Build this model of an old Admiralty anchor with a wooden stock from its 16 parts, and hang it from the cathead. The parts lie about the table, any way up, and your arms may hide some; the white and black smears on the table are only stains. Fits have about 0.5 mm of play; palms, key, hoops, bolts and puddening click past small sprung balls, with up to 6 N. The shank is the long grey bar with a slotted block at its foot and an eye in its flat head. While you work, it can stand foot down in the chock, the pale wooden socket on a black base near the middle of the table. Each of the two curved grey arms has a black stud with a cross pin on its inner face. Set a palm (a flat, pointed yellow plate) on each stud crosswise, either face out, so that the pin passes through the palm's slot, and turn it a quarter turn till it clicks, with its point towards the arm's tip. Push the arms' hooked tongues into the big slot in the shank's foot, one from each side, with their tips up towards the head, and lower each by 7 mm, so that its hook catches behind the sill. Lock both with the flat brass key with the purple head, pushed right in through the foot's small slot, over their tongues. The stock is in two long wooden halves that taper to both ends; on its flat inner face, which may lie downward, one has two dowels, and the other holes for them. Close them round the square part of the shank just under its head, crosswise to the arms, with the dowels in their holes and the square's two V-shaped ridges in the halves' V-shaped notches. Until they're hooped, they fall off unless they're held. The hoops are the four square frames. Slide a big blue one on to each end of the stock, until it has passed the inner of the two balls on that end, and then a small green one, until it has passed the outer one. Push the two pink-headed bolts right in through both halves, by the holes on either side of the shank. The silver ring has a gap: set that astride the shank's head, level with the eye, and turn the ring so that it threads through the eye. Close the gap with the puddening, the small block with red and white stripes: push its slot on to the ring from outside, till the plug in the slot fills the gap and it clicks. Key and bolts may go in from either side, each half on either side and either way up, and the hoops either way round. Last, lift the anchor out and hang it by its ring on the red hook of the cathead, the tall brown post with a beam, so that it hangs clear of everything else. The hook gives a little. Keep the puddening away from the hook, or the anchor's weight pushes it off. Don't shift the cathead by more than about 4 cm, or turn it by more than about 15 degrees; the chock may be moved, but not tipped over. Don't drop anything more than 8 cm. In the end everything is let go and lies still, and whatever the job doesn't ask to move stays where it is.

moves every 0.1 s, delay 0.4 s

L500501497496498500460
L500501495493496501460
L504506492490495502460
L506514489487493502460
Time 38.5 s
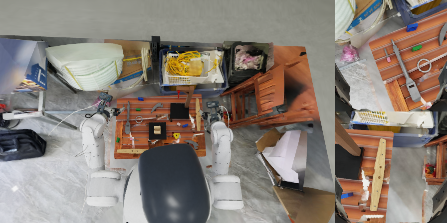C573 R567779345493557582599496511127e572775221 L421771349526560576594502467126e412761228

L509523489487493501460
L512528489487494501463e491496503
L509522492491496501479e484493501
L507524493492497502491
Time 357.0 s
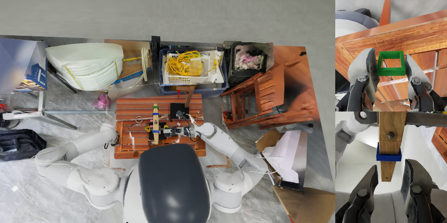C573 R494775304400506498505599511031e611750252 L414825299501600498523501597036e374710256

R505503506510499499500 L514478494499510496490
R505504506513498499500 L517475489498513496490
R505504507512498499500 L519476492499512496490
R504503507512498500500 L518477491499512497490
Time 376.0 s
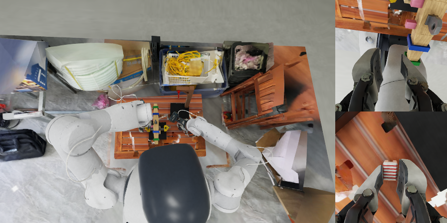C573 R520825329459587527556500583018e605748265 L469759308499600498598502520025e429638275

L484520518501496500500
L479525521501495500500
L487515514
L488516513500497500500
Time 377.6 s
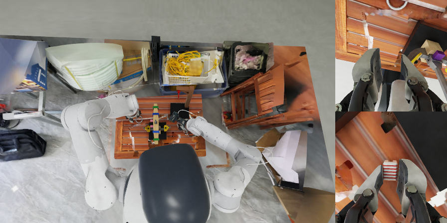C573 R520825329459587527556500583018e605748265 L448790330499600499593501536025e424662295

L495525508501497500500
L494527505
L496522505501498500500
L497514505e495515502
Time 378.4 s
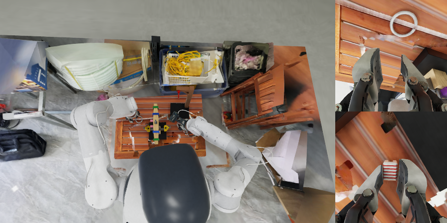C573 R520825329459587527556500583018e605748265 L443811335499600500591501542025e422680301

L500507502
L500506503
L500506503501499500500
L499507503
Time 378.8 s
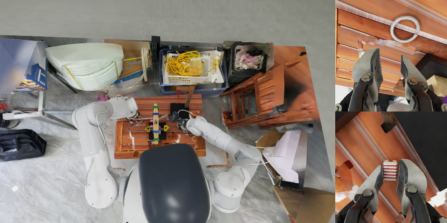C573 R520825329459587527556500583018e605748265 L443815336499600499590501544025e421684302

L500504503
L500501503
L500499503
L500499503
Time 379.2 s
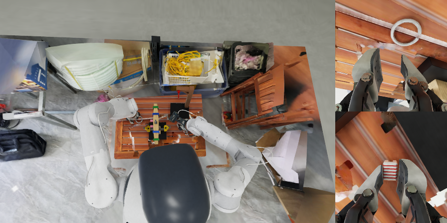C573 R520825329459587527556500583018e605748265 L443818336499600499590501544025e422687302

L500499503
L500499502
L500499502
L500499503
L500500502
L500499502
L500499502
L500499503
L500499502
L500499502
L500499503
L500500502
L500499502
L500499502
L500499503
L500499502
L500499502
L500499503
L500499502
L500499502
L500499502
L500499502
L500509503
L500516504501499500500
L499518502
L500513502
L500510502
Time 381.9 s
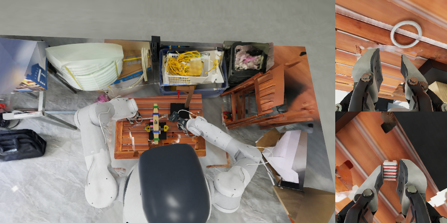C573 R520825329459587527556500583018e605748265 L443819336499600500590501544025e422688302

L500509501
L500509500
L500508500
L500507501
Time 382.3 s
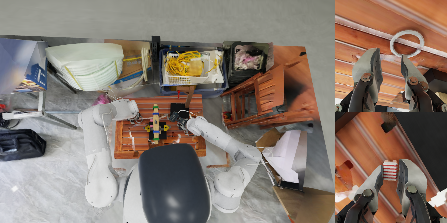C573 R520825329459587527556500583018e605748265 L443825337499600500589500545025e423693303

L500507502
L500507501
L500504501e496506499
Le495503499
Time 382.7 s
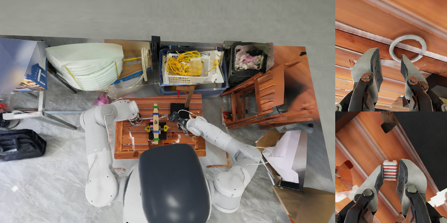C573 R520825329459587527556500583018e605748265 L443828337499600500589500545025e424696303

hold
hold
hold
L499501500
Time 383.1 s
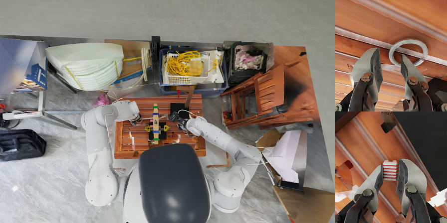C573 R520825329459587527556500583018e605748265 L443830337499600500589501545025e424698303

L499502500
L500502499
L500502499
L500503500
L500503500500499500500
L500503500
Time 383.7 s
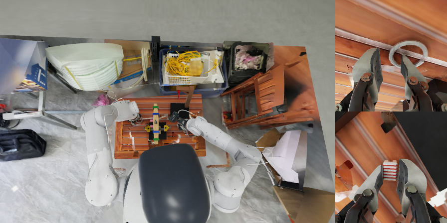C573 R520825329459587527556500583018e605748265 L443831337499600500589500545025e423699303

L501503500
L500500500
L500500500
hold
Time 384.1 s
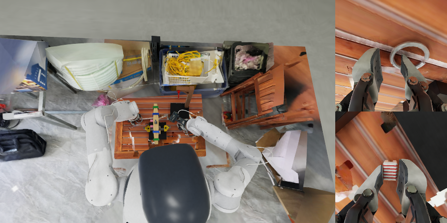C573 R520825329459587527556500583018e605748265 L442831337499600500589501546025e423700303

hold
L500500500500500500475
L500500500500500500475
L500500500500500500487
L500500500500500500495
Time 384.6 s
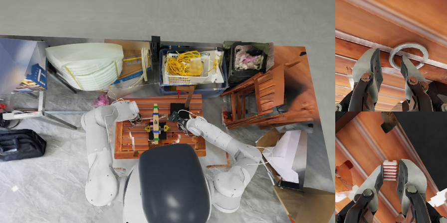C573 R520825329459587527556500583018e605748265 L443831337499600500589501546025e423700303

L500500500500500500495
L500500500500500500495
hold
hold
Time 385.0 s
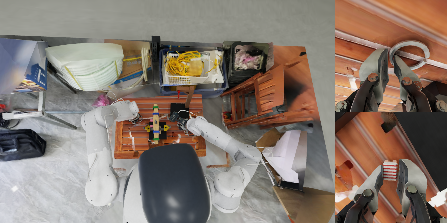C573 R520825329459587527556500583018e605748265 L442831337499600500589501546006e423699303

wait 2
R500499500503497501490 L500487500
R501497499507494503490 L500474500500502500495
R502496497508493503490 L502464503501507500495
R502496494508492503490 L503462502500512500495
R500496495508492503490 L503464501500512500495
R501495495508492503490 L504464503501512500495e492473494
R500493495509491504490 L506464503500513500495e492474493
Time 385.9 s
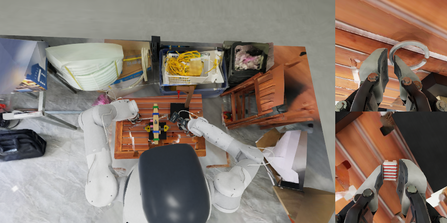C573 R520823330456584531552496586018e607747263 L443825337499600500590501544006e422694303

R501494495508492503490 L509466504500512499495
R502493493508492503490 L510465505501513499495
R501491494509491504490 L510464505501513500495
R501492494508493503490 L510467505500512500495
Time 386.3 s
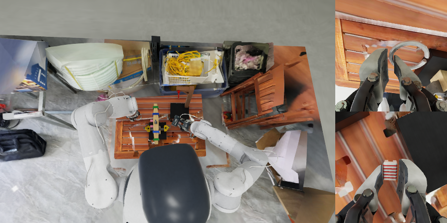C573 R521820330448577536542486590018e611745260 L444811337499600500596501527006e421682301

R501491494508493503490 L511468505500513500495
R500488493509491504490 L512467505501514500495e500481492
R501491494508492503490 L512470505501512500495e498485493
R500490494508492503490 L516471505501512499495
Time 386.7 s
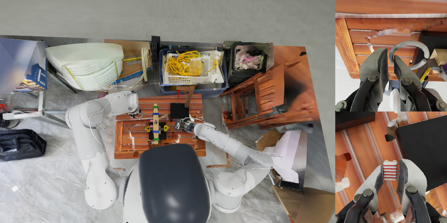C573 R521816328440569540532475591018e615742256 L448797339500600500600500509006e421672299

R500487493509491504490 L518469506501515500495
R501490494507493503490 L515473506501512500495
R500488494509492503490 L517472506501513500495
R498482492512489504490 L520468506500517500495
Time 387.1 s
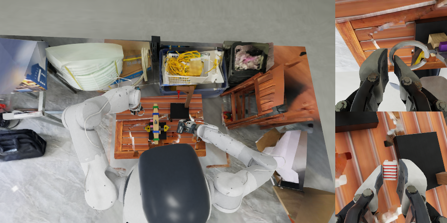C573 R521811327432560541523464590018e618739254 L452785340499600500599501490006e422665296

R500480492513488505490 L524465509501519499495e506489494
R499479494513488505490 L523468509501519500495e504491495
R499481495513489505490 L525473506501518499495
R499481495513489505490 L525476505501519499495
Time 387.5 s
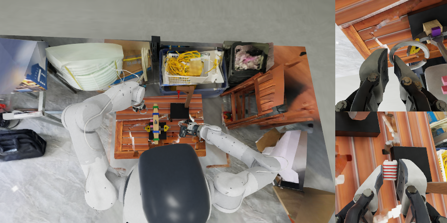C573 R521805325424551540513452587018e621737251 L458775341499600499595500470006e426659294

R499482494513489504490 L522481503501519500495
R498481495513489505490 L521484502501518500495
R497482495513489505490e499504499 L520489499501518499495
R496484495513489504490e498505500 L519493498501519499495
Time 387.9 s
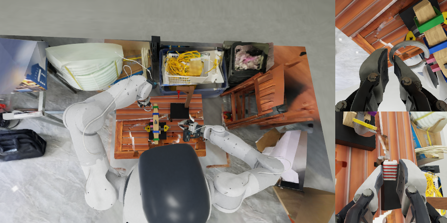C573 R520796322413537534503436577018e622734250 L468763343499600499583500445006e429655292

R494484495513489505490 L517500495500519500495e501504503
R493485495513489505490 L515504493500519500495e500506504
R492485497513489505490 L513512488500518499495
R492486498513489505490 L511516486500518499495
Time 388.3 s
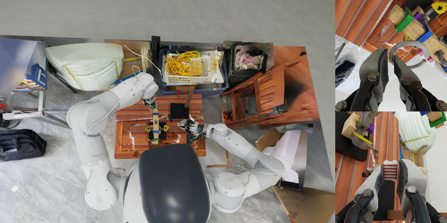C573 R519789319407526526496424564018e623734250 L475758343499600499568500426006e433654292

R495493500508494503490 L506512488499511500495
R494495500507494503490 L504511491499508500495
R492493497509491504490 L503511492500508499495
R493494499508493503490 L502511491499507499495
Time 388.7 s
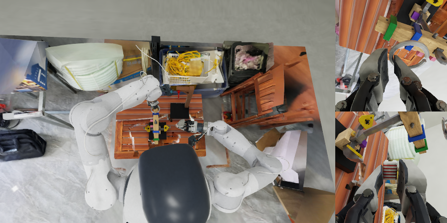C573 R515782316402516514493412547018e621736252 L480760341499600501545501411006e434655293

R494496500508494503490 L501506495500503500495
R493497499508494503490 L500502499
R493498500507495502490 Le496503501
R494498500506495502490
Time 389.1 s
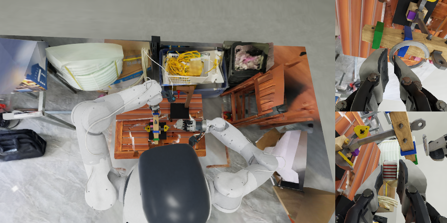C573 R512778315400509502493406533018e618738256 L482765336500600500530500405006e434656293

R494498500505495502490
R494499500505495502490
R494500500506496502490
R496500501503498501490
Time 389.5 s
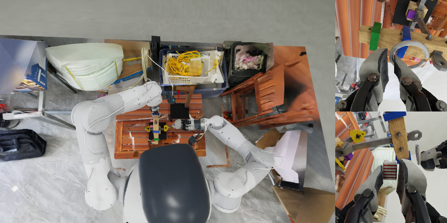C573 R510777314400505495494403522018e615740259 L482766336499600500528501404006e434657294

hold
hold
hold
hold
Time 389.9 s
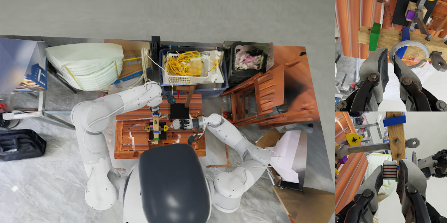C573 R507777314401503489495401515018e612742262 L482766336500600500528500404006e433657294

L500500498500504500495
L500500496500508501495
L501500495501510501495
L502499496502510501495
L502499497501506500495
L502499499
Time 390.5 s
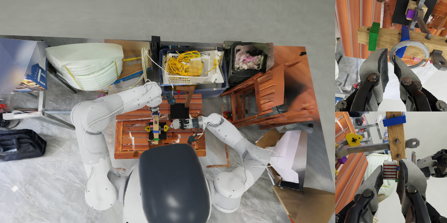C573 R507777314401503489495401515018e612742262 L482766335499600500525501403006e433657294

hold
hold
hold
hold
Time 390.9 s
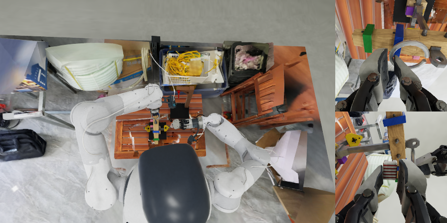C573 R507777314401503489495401515018e612742262 L482767334498600502514502401006e434656293

hold
hold
hold
L500499500
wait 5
L500500498
L500500497
L500500495
L500499494
L501500493
L501500493
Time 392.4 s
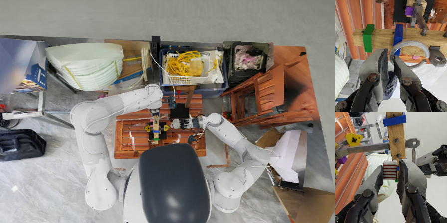C573 R507777314401503489495401515018e612742262 L482766333498600502514502401006e433656293

L501500492
L501500495
hold
hold
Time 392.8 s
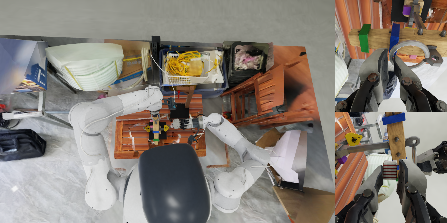C573 R507777314401503489495401515018e612742262 L482766331498600502514502401006e433655292

hold
hold
L500499499501499501495
hold
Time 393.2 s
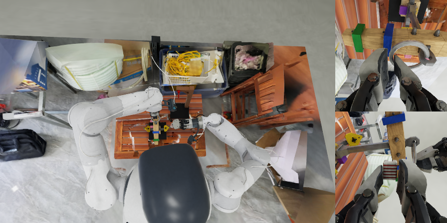C573 R507777314401503489495401515018e612742262 L482766329498600502514502401006e433654292

hold
hold
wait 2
L499501499501500500495
hold
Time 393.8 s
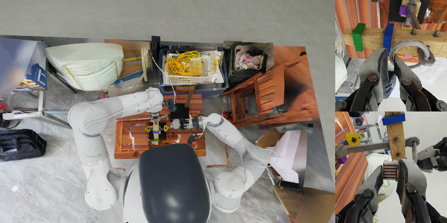C573 R507777314401503489495401515018e612742262 L482766329498600503515503401006e433654292

hold
hold
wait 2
L499500500500496500495
L498500500500491500495
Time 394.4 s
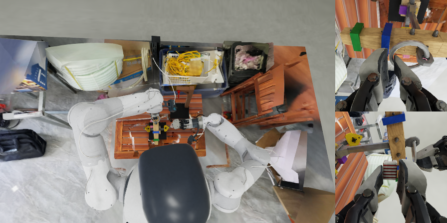C573 R507777314401503489495401515018e612742262 L482766329498600504515504401006e433654292

L497500499500488500495
L497500499500488500495
L497500498500489500495
L497500498500489500495
L498500498499487500495
L498500498499486500495
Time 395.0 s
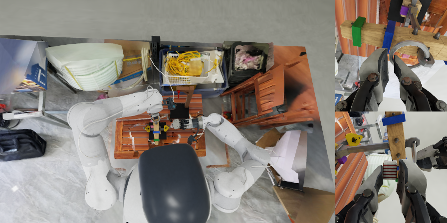C573 R507777314401503489495401515018e612742262 L481766329497600504528504404006e432653291

L499500498500485500495e492506503
L498501497500483500495e491507503
L500502494499482499495
L498501495499482500495
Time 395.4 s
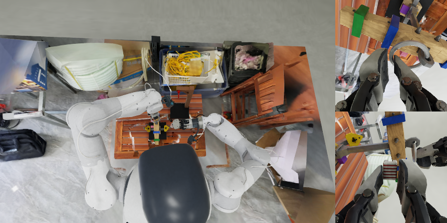C573 R507777314401503489495401515018e612742262 L480766328496600503545504411006e432653291

L498501496499483500495
L499501496499483500495
L499501495499482499495
L499501495500482499495e489508502
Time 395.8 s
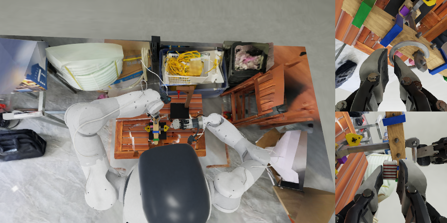C573 R507777314401503489495401515018e612742262 L479766328496600503566505425006e429655292

L499501495500483500495e488509503
L502501494499483499495
L502501494499482499495
L500501495499482499495
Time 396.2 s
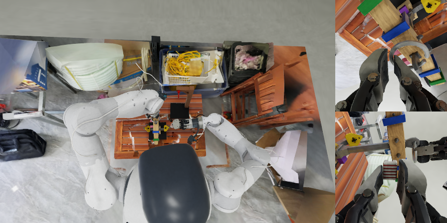C573 R507777314401503489495401515018e612742262 L477766327495600501584505446006e427656292

L501501495499483499495
L501501495500483500495
L502501496500490500495
L502501497
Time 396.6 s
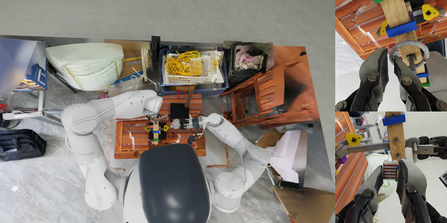C573 R507777314401503489495401515018e612742262 L477766325495600500595505470006e424658293

L501501498
L501501498
L501501498
L501501498
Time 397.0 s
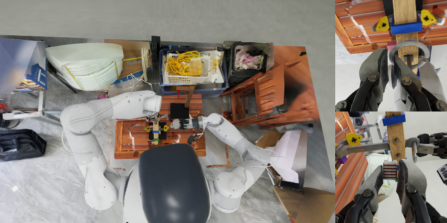C573 R507777314401503489495401515018e612742262 L477766324495600499599505488006e421660293

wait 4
R498495502503497501490
R496490504505494502490
R484479509507492503490
R473472513508491504490
R476478510506493503490
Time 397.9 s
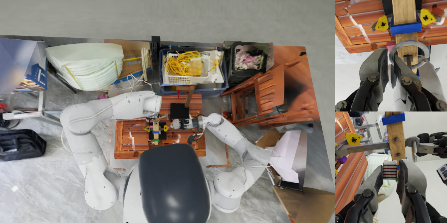C573 R507777314401503489495401515018e612742262 L477766323495600499599504488006e421660293

R486491507503496501490
R493498503502498500490
R494498502
R494498502502499501490
